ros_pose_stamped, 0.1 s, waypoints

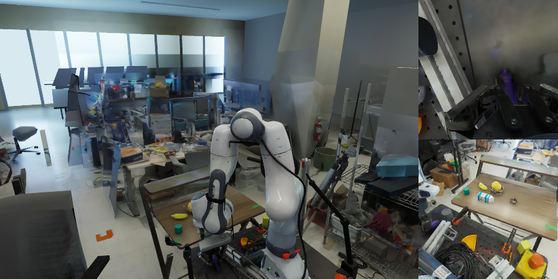R 158 217 16, -23 -13 -97, 12 98 -16, 25. Camera -659 631 920, 86 -40 -31, -42 -91 0
pose: {position: {x: 0.1578, y: 0.2170, z: 0.0162}, orientation: {x: -0.067, y: -0.989, z: 0.073, w: 0.110}}
gripper: {position: 0.0246}

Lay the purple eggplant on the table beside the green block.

pose: {position: {x: 0.1528, y: 0.2291, z: 0.0182}, orientation: {x: 0.028, y: -0.992, z: 0.042, w: 0.118}}
gripper: {position: 0.0253}
